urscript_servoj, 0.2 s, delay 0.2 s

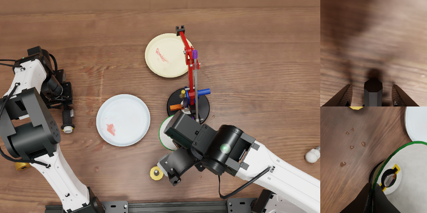R joints 55 77 69 -66 4 -74, 170 -23 193, 22 19 -96, 74 61 29, 4. L joints 19 126 89 -59 -2 7, 358 378 15, -12 -2 -99, 20 -98 0, 40. Camera 36 40 917, 32 1 -95, -2 -100 -1
servoj([0.9645, 1.3518, 1.1989, -1.1445, 0.0676, -1.2931]) # right
rq_move(245) # right
servoj([0.3271, 2.2077, 1.5577, -1.0340, -0.0267, 0.1299]) # left
rq_move(146) # left

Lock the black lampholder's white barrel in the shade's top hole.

servoj([0.9515, 1.3322, 1.1792, -1.1294, 0.0376, -1.2480]) # right
rq_move(255) # right
servoj([0.3265, 2.1871, 1.5875, -1.0803, -0.0246, 0.1201]) # left
rq_move(255) # left
